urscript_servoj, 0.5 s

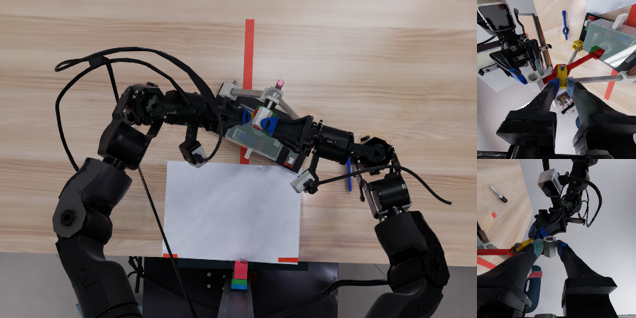R joints 38 34 -51 59 -39 -19 59, 351 -19 252, 23 97 0, 0 0 100, 22. L joints -61 -27 67 52 62 10 -66, 370 14 216, 0 -83 -55, 24 54 -81, 11. Camera 222 20 1209, 7 0 -100, 4 -100 0
servoj([0.6627, 0.6009, -0.8835, 1.0275, -0.6786, -0.3336, 1.0336]) # right
rq_move(195) # right
servoj([-1.0728, -0.4782, 1.1718, 0.9009, 1.0820, 0.1806, -1.1507]) # left
rq_move(224) # left

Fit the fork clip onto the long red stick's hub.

servoj([0.6631, 0.6042, -0.8842, 1.0310, -0.6775, -0.3312, 1.0340]) # right
rq_move(158) # right
servoj([-1.0674, -0.4675, 1.1668, 0.8958, 1.0926, 0.1746, -1.1553]) # left
rq_move(255) # left
